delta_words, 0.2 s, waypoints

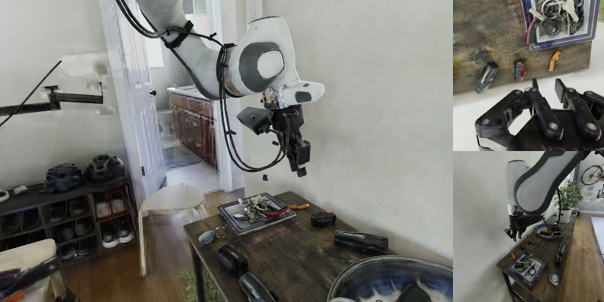R 158 266 615, 22 98 4, -20 0 98, 31. Camera 404, -2 32 95, 100 7 0

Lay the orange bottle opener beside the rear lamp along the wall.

R right 3 down 2 away 1 tipaway 0 open 1
